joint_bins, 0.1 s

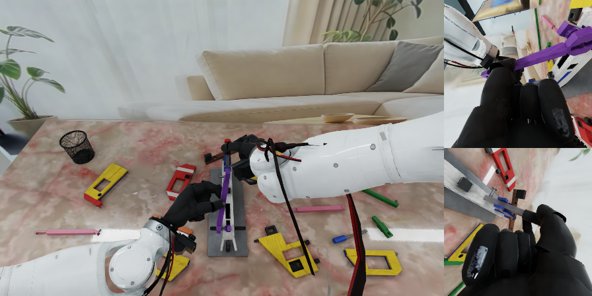R joints 5 -65 -43 -92 106 -4 -49, 557 -30 198, 52 85 -7, -56 40 73, 20, tips 3 -141 187, 11 -161 183, -26 -133 97, -14 -131 88, 7 -125 77. L joints 52 -47 2 -98 -34 -23 44, 403 -17 191, 6 -99 13, 93 1 -37, 8, tips -32 141 188, -29 142 179, -41 124 94, -31 126 85, -12 122 85. Camera 96 -12 689, 68 -1 -73, 0 -100 1

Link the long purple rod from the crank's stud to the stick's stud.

128 128 128 128 128 128 128 66 128 128 128 128 128 128 128 128 128 128 128 128 128 128 128 130 127 128 132 127 118 127 0 128 128 128 128 128 128 128 128 128 128 128 128 128 128 128
